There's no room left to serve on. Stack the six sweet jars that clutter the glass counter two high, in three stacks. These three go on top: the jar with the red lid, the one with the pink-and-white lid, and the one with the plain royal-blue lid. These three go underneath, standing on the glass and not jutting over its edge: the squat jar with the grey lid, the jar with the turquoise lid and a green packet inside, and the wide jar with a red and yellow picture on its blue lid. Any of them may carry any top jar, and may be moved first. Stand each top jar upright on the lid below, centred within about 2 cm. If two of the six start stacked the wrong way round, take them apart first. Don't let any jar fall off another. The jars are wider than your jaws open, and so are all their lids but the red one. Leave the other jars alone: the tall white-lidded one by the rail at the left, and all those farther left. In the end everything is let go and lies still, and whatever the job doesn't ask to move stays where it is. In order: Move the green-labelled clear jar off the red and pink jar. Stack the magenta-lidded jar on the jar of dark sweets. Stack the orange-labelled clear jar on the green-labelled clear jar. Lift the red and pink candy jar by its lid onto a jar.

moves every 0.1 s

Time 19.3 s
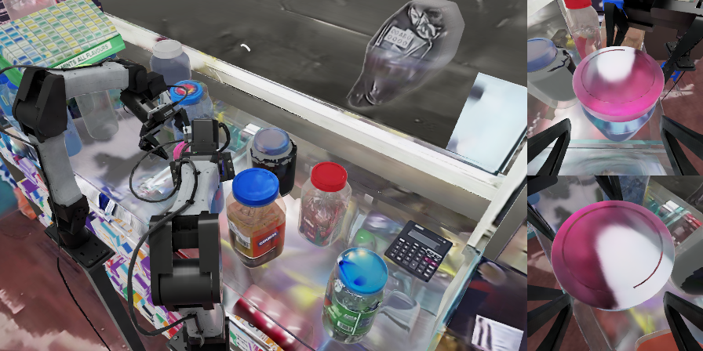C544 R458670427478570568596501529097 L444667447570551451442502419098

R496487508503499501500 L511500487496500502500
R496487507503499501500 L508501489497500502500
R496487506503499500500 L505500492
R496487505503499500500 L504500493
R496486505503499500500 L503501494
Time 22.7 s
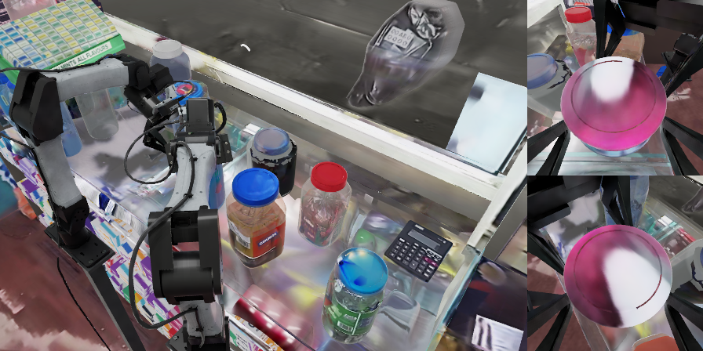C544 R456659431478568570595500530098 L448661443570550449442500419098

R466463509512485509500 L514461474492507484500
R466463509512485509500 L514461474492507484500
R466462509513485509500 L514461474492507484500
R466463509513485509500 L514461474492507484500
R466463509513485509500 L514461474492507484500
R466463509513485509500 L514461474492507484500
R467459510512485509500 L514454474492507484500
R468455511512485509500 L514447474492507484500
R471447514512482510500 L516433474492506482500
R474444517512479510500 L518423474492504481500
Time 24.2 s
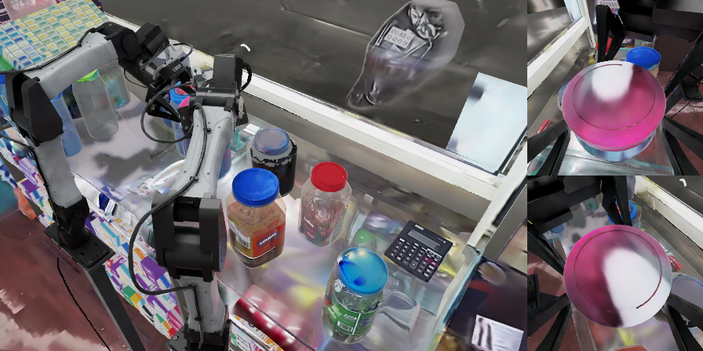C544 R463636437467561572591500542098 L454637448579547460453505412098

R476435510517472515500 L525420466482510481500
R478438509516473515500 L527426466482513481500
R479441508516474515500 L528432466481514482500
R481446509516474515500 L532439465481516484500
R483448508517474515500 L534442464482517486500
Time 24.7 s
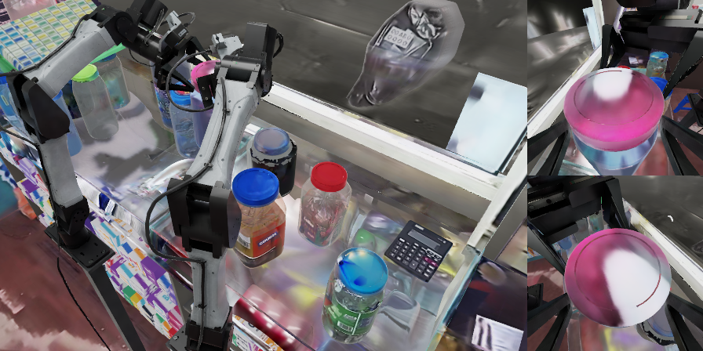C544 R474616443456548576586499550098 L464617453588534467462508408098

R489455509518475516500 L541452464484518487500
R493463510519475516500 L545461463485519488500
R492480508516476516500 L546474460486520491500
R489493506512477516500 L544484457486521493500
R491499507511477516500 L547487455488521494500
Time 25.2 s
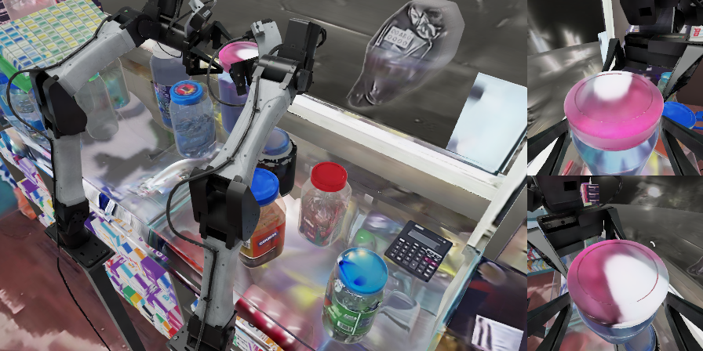C544 R490608450451529582585496552098 L481610459592521467465507407098

R494502510510477516500 L552489455489521494500
R491496511509476513500 L552489455491521495500
R486492510508476510500 L549491454492520496500
R476500509505476509500 L539500452493520497500
R467508506504476508500 L532508448494520497500
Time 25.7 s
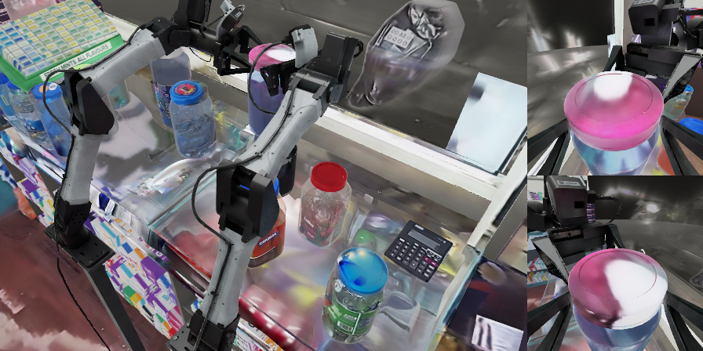C544 R506611456447517583584499553098 L497613465593517467466500406098

R457503500504477506500 L521503443496521497500
R451500496504477505500 L514499440498521497500
R448498495504478505500 L512496439498521497500
R447496495504478504500 L511494439499521496500
R446491493504478503500 L510490437499522495500
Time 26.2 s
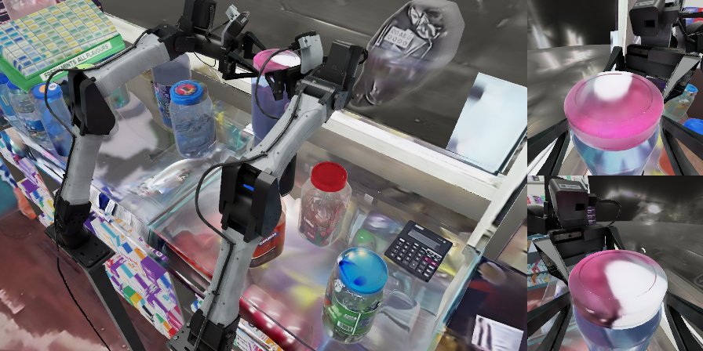C544 R508615457446516583584502554098 L499617466593517467467497406098

R446487492505479503500 L509487437499522495500
R445486492506479502500 L509485437500522495500
R445485493506478502500 L509484437501522494500
R445485492506479502500 L508484437501522494500
R445485493506479502500 L508484437501522494500
R436481489508478501500 L499479438502521492500
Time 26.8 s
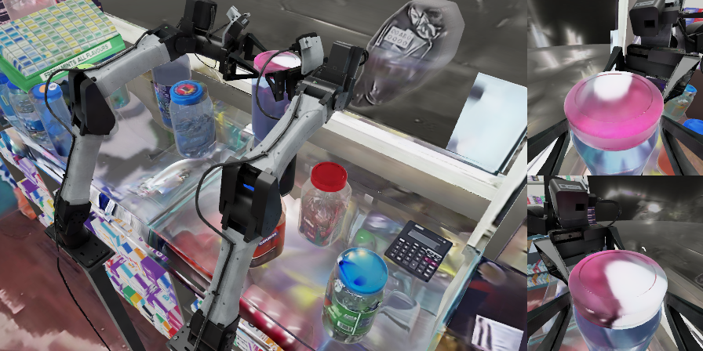C544 R509615457446517583584503554098 L499618466593518467467496406098

R427477486509478500500 L490474438504521491500
R427482485508478500500 L491479437503521491500
R429482485509478499500 L493479436504522490500
R434487486508479499500 L498484438503522491500
R437493489506479501500 L501490440502522493500
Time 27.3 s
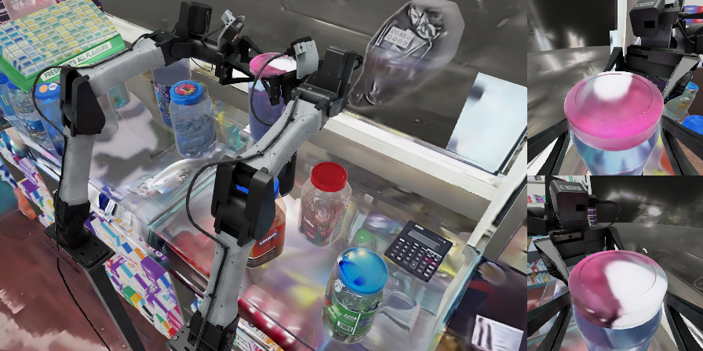C544 R506618457446515583584500555098 L496620465593516468468499405098

R444499491504481501500 L504496444501520495500
R450500492503483501500 L505498447500518496500
R458502491502485502500 L507500451499517497500
R467508493500487503500 L510505456499515499500
R467507494500487503500 L510505457498515500500
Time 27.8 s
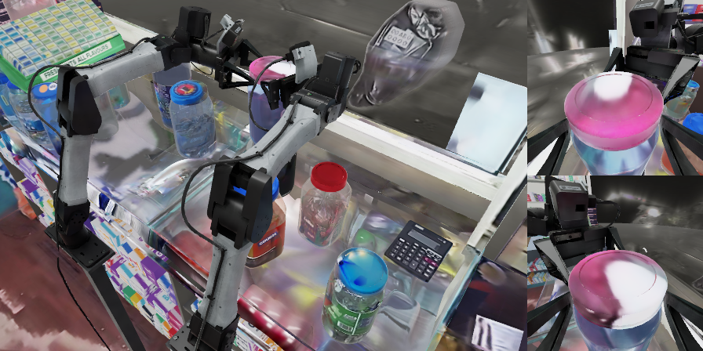C544 R506619456446514583584498555098 L496621464594515468468501405098

R466507495500487503500 L510504457498515500500
R466507495500487503500 L510504458498515500500
R466506496500487503500 L510504458498514500500
R466506496499486502500 L510504458498514500500
R465506496499486502500 L510505459498514500500
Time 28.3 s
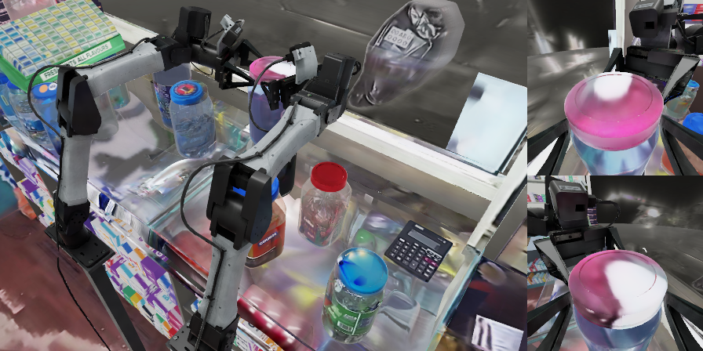C544 R506619455446514583584498555098 L496621464593515468467501405098

R466505497500487502500 L510505459498514500500
R466506497500486503500 L510505460498514500500
R466506497500486503500 L510505460498514500500
R480507497500490503500 L509504478499508501500
R493507497499493503500 L509503497500501501500
R497507495499495503514 L506502502500499501514
R501506494499498502500 L502501506500498501500
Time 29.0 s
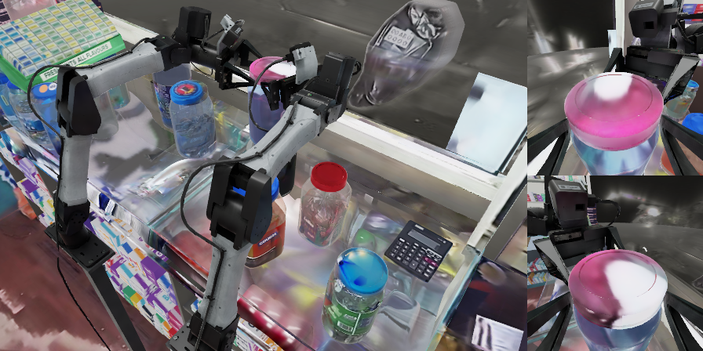C544 R506619455446515583584499555098 L496621464593515468467501405098

R502506490499497502500 L497501506
R502506486499497502500 L492501507
R503506482499497502500 L486501508
R506506478499498501500 L481501509
R507505473496503505500 L478503509496496502500
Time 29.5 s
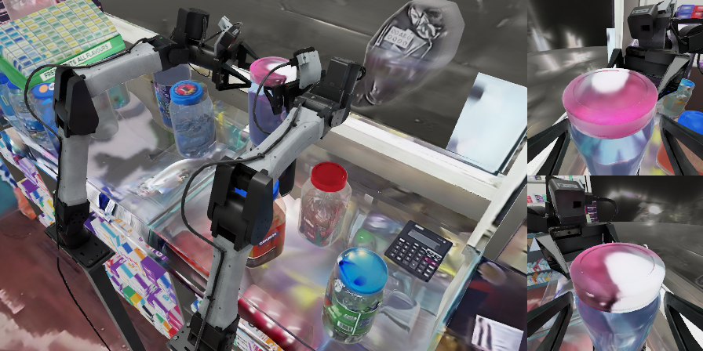C544 R508622452446516583584502555098 L493623463593516467467498406098

R506504470493508509500 L478505510493492503500
R506508462489516516500 L477513507487487504500
R510513457486523521500 L476519505482483505500
R514520452485529527492 L478528501476480507492
R516525452485533531492 L482533500473478507492
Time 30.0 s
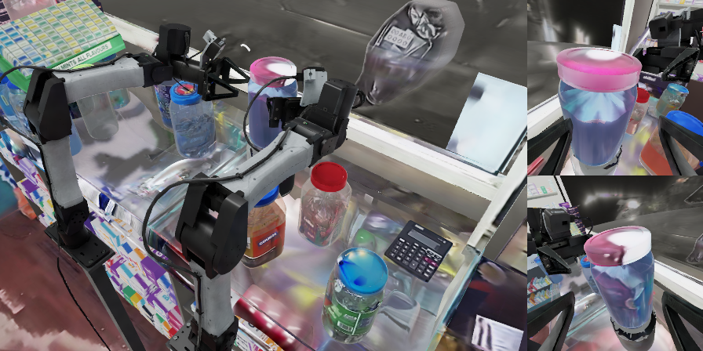C544 R510624437463516592592523533092 L484630460596514475477481404093

R517531452485535534500 L488537496470479507500
R518534453487536535500 L492540492469479507500
R519535453490537535500 L497541487468481506500
R519536452492538535500 L499540487468482505500
R519538451494538535500 L501540488468482504500
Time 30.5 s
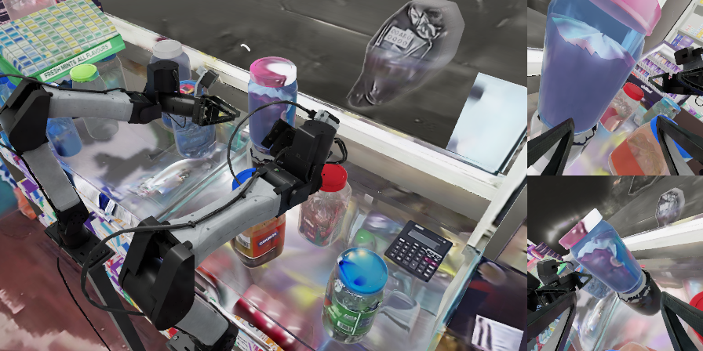C544 R514634418498521598579560489090 L481645449598511486494448415091

R519539451496538534500 L502541488468482504500
R517542450498538534500 L503541488468482503500
R516546449500539535500 L504541489468482502500
R512550448502539535500 L504541489468482502500
R510552449503538535500 L505543489468482502500
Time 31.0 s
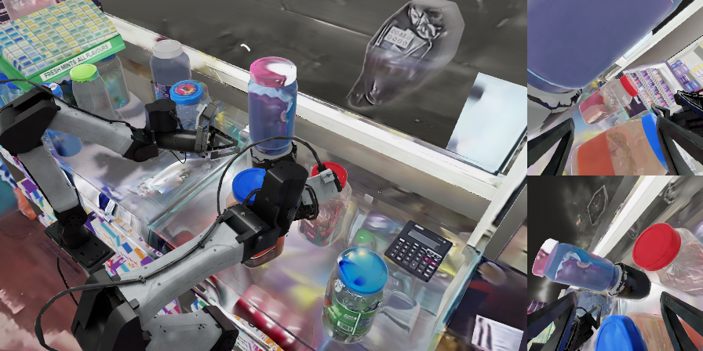C544 R517645401529527592543582463090 L482658438599508493502423436091

R506556452504537536500 L505548490467482503500
R503559455505537536500 L505554491466482505500
R499562464505533534500 L504554493468482505500
R497563473506529532500 L504549494470483504500
R497554483504522525500 L503540501477484504500
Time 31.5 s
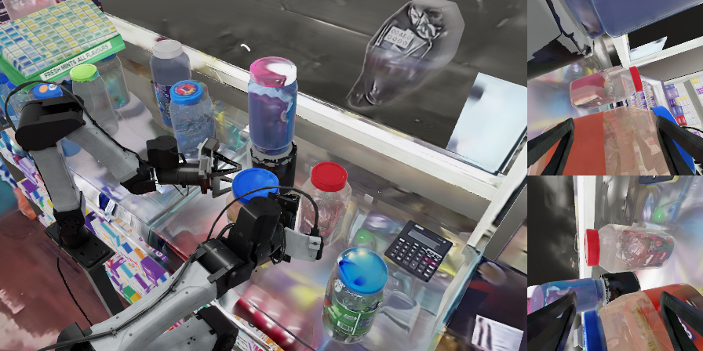C544 R515664385551538577487592463090 L484674425600506502507404472091

R498546489502516520500 L502533506482486505500
R500532492500510512500 L501521511489488503500
R501523493499507507500 L501514512494491503500
R501518495498504504500 L500513512497492503500
R500517496497502503500 L500513511499493503500
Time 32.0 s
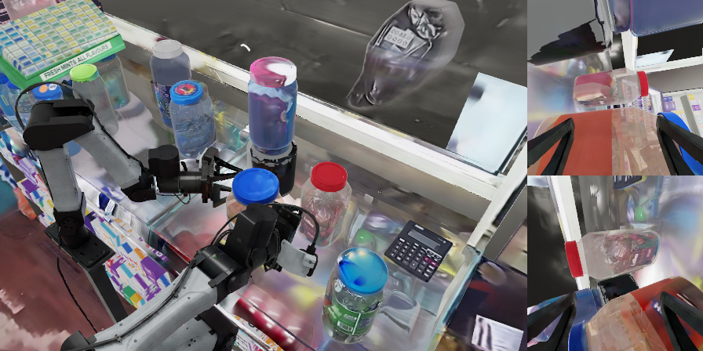C544 R515670384554542573472591468090 L484678425599508507509402484091

R499517496497501502500 L500513510499494503500
R499517496497501502500 L500513509500495503500
R499513497 L500510507500496503500
R500507498 L500505505500497502500
R500503499 L500502504
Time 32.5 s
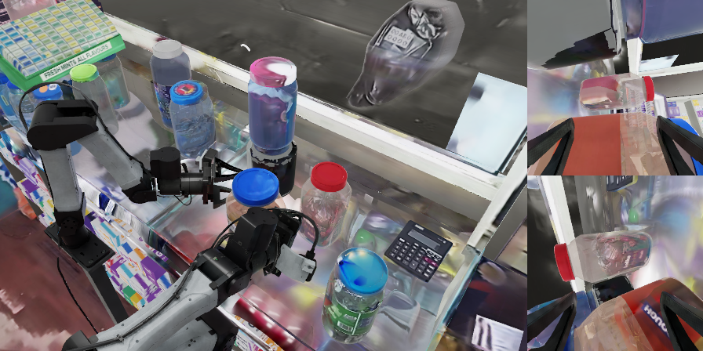C544 R515674383554545571470589467090 L484680427599510512512402485091

L500502502
hold
hold
hold
hold
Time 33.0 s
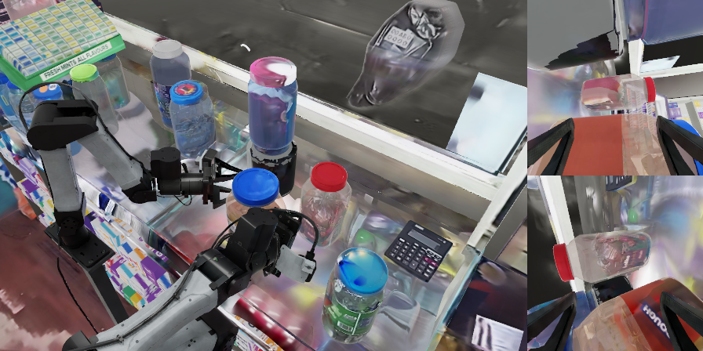C544 R515674383554545571470589467090 L484681427599511512513402485091

hold
hold
R498504501500500501500 L501501498499500499500
R496507503500500502500 L501502497498499499500
R491516506501501506500 L502506492494498499500
R489522509501503509500 L502508487491497498500
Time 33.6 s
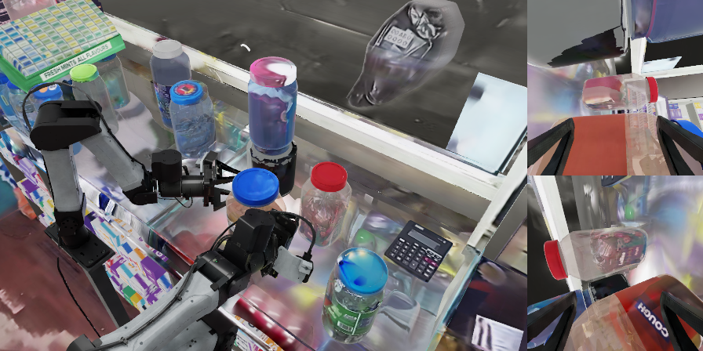C544 R512677384552547572468588466090 L484682426599511513513402488091

R487532510502504513500 L502513483488496498500
R487537510502506516500 L501517483485495499500
R489535507501506515500 L500515487486494499500
R491528506501506513500 L499511491488494499500
R493515507501505508500 L501505492492495499500
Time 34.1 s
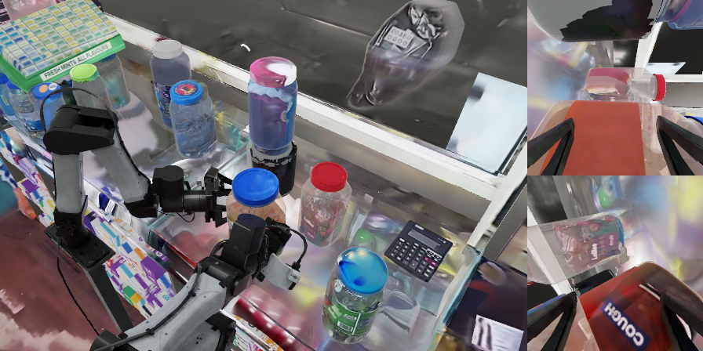C544 R507690388546553571453583468090 L486688419598513515513401502091

R494508509501504505500 L503502492495497499500
R495503509500504503500 L505499491497498498500
R496502508500504502500 L507497491498498498500
R497500507 L507494492499499497500
R498498506 L507491492499501497500
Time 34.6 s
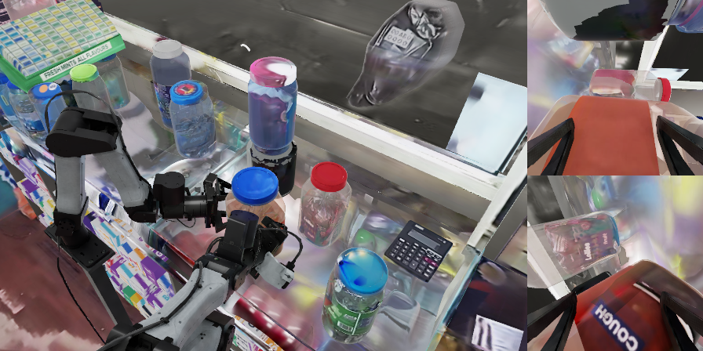C544 R506692390548555569449581471090 L485691418597515520514401505091

R498498505 L507491491500502497500
R497497505 L507490491500503496500
R497498505 L507490491500503497500
R497497505 L507490491500503497500
R497497504 L507490491500503497500
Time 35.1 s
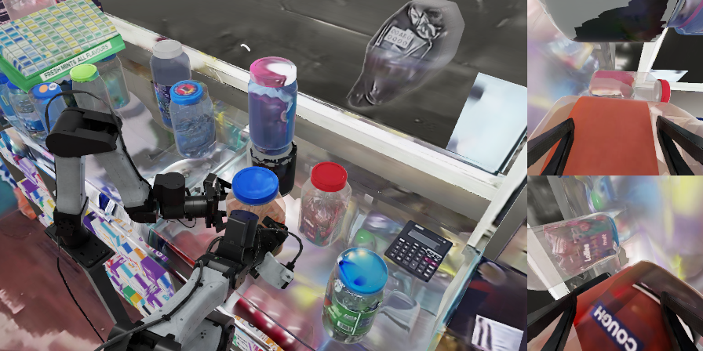C544 R506692391549555568449581471090 L486690419597514521513401506091

R497496504 L506491491500504497500
R497496504500497500500 L505493491500504498500
R497496504500497500500 L504495491500505498500
R497496505501497500500 L504495491501505498500
R497496504501497500500 L503496491501505498500
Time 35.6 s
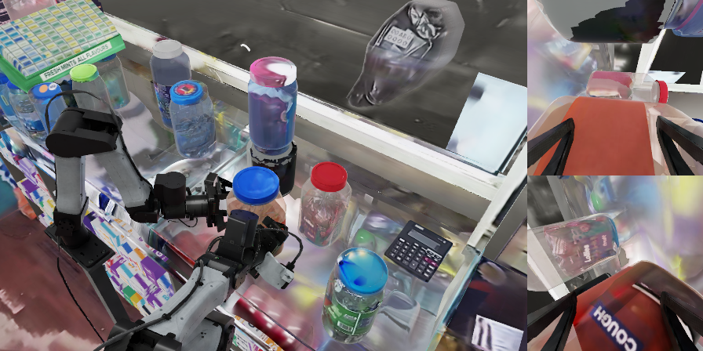C544 R506692391549555568449581471090 L486690419597513522512401507090

R496496504501496500500 L503496491501505499500
R496496504501496500500 L503496491501505499500
R496496504501496500500 L503496491501505499500
R491494507502493501500 L503494482501510498500
R486492510504489503500 L503492473500516498500
R480489514506485504500 L504491462500521497500
R473487518507481505500 L505490450500526497500
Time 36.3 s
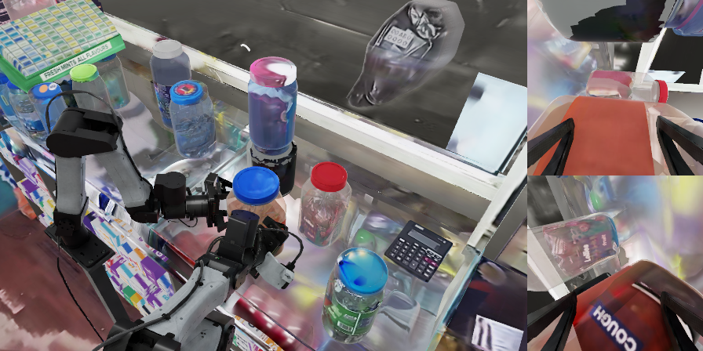C544 R506692391548555568448581471090 L486690419597513521512401507090

R471486520507480505500 L506487445500528496500
R468483523508478506500 L506483440500530495500
R469477524510478505500 L507476441500530493500
R470469525512479504500 L507469441500530491500
R470462525512479504500 L508463441500530490500
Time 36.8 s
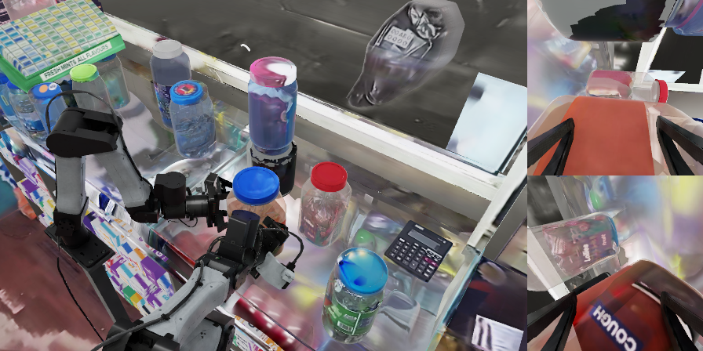C544 R506692390548556568448580471090 L486690418597513521512401507090

R470455526513479503500 L508458441500530490500
R472449526514479503500 L510447440501530489500
R473444524515479503500 L512438439502530488500
R475439522515479503500 L513432435502530488500
R475436520514478502500 L512428432501530488500
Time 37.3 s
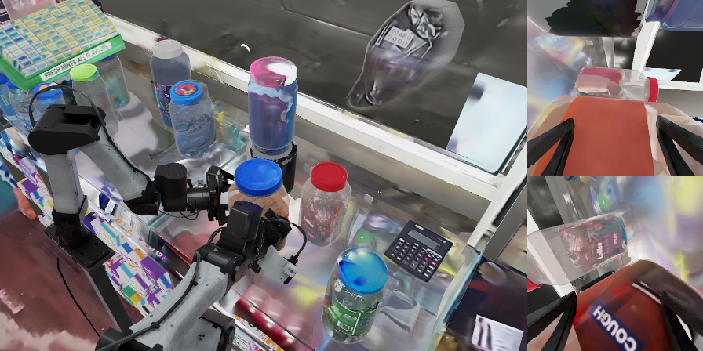C544 R507684389548556567448580471090 L488681418597513519512401508090

R476435516514477502500 L512426427501530489500
R478434513514476502500 L513426424500529489500
R479435510513476502500 L513425419500529489500
R479434509513476501500 L513425418500529489500
R479435509513476502500 L512425416499530490500
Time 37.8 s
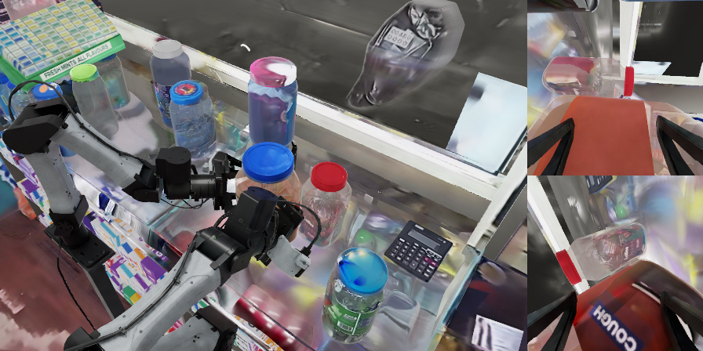C544 R513666382551555566448581473090 L494664411598512517511401507090

R479438509513475503500 L511425414499531490500
R479440510513475504500 L509426413499531491500
R479441511513474504500 L507428413499531492500
R479440512514474503500 L508434412499531493500
R480439513515474502500 L510440410499532494500
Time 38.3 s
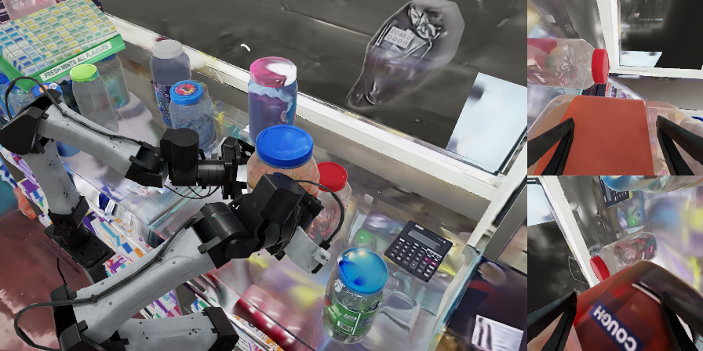C544 R519651374551556565446580474090 L501648403598513514512401506090

R481440513515475501500 L513448408499532494500
R483442512515476500500 L516456406499533496500
R484446513516476500500 L516462404499533497500
R484446514517475499500 L514464403499533497500
R485447514518475497500 L514468400499533497500
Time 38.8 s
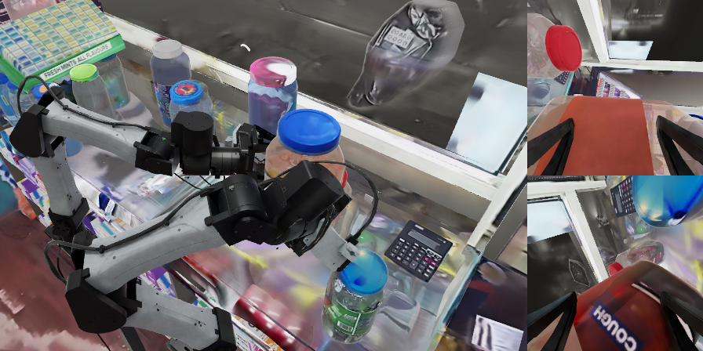C544 R528635365551558563444578474090 L511632395598513512512401505090

R486449514518476496500 L513471398498534497500
R488450513519478495500 L513475394498534497500
R489452512519478494500 L512479390498535497500
R492457510519479493500 L512486386498536498500
R495460509519480492500 L512491383498536498500
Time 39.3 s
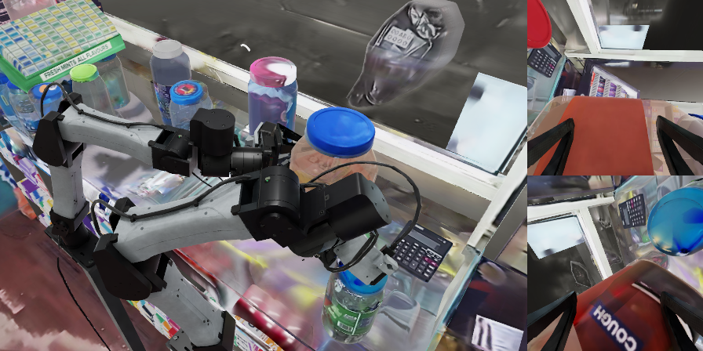C544 R538628356553557563443579476090 L521625385599512509511401505090

R496463511519480492500 L510495383498536499500
R496463513519481491500 L508497384498536499500
R495462517518481491500 L505497386497536499500
R495461519518482491500 L503497387497535499500
R494462522518483490500 L500499388497535499500
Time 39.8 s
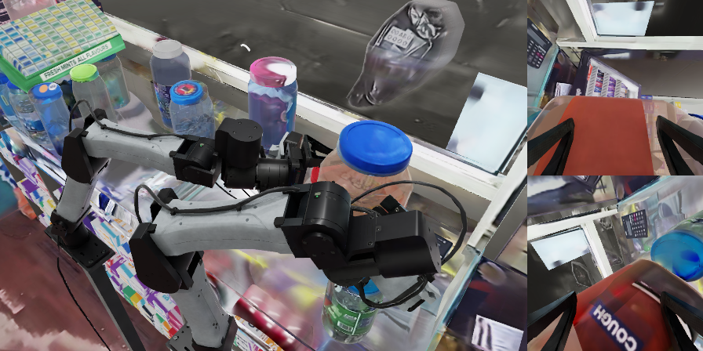C544 R549628344553557563443579477090 L533624375599512506512401504090

R494463522518484490500 L498501387497535499500
R492465524518484491500 L496503388497535499500
R491465526517484491500 L494504389497535499500
R489476528518484493500 L490509391497535500500
R488486530518485495500 L488512392497534500500
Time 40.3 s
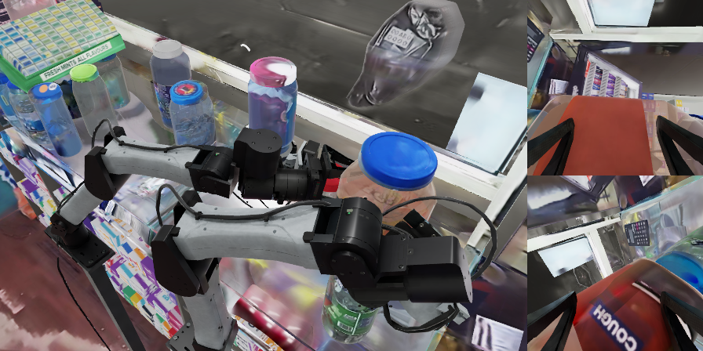C544 R556628339554556563444580477090 L540625369599511505511401504090

R483486533518485495500 L484518395498534501500
R479484536518484496500 L480524398498534502500
R476478538518484495500 L478519399498534502500
R476476539518484495500 L477516400498534502500
R475473540518484495500 L476513401499534503500
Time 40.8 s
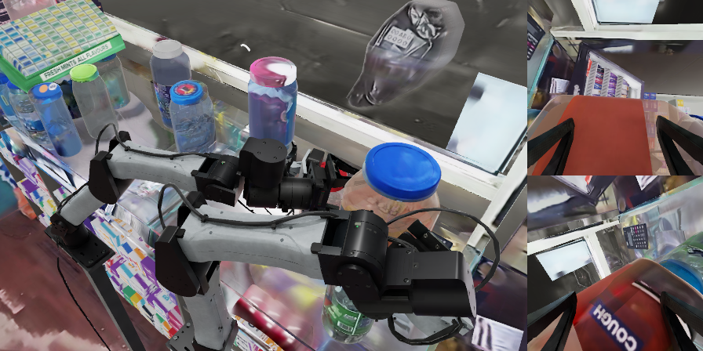C544 R558632337555556563444580477090 L542629368599511504511401504090

R475472540518484495500 L475512402499534502500
R475473540518484495500 L476512402499534502500
R475472540518484495500 L476512401499534502500
R475472540518484495500 L475512401499534502500
R475472540518484495500 L476512402499534502500
R467475542518484494500 L468507406498534501500
R460477544517484492500 L460502409498534499500
R460480544518485492500 L461504409498534499500
R463475543518485491500 L463500409497534498500
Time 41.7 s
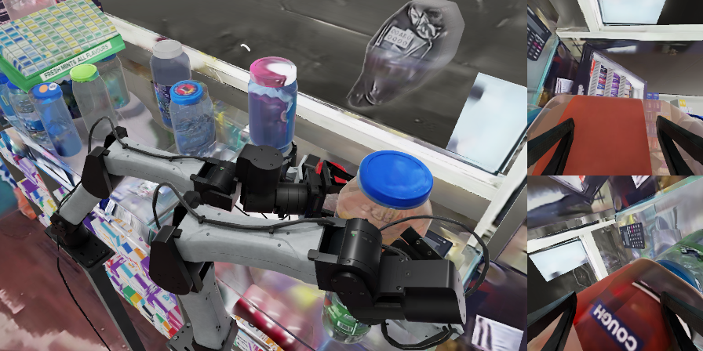C544 R556636338554556563444580477090 L541633368599512504512401504090

R467475542517485492500 L467501407498534499500
R469478541517485493500 L469504407498534500500
R470480540517485494500 L470508406498534500500
R470484539516485496500 L471515406499534502500
R471488538516485497500 L472520405499534503500
